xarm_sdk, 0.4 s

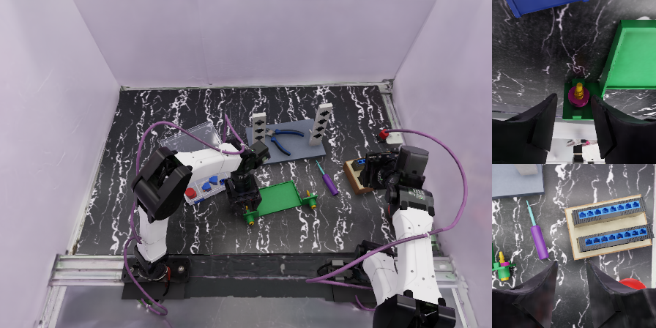R 248 -331 160, 79 5 -61, 7 -100 1, 36. L 181 37 35, -14 -3 -99, 27 -96 -1, 41. Camera -186 13 939, 51 2 -86, 1 -100 -2
right.set_servo_cartesian([247.9, -331.1, 160.0, 179.1, -52.3, 4.9])
right.set_gripper_position(355)
left.set_servo_cartesian([180.8, 36.6, 35.3, -179.3, 8.3, 15.8])
left.set_gripper_position(404)

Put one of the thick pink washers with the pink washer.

right.set_servo_cartesian([247.7, -331.4, 159.8, 179.0, -52.3, 4.8])
right.set_gripper_position(360)
left.set_servo_cartesian([180.0, 32.3, 25.6, -180.4, 7.9, 15.6])
left.set_gripper_position(413)
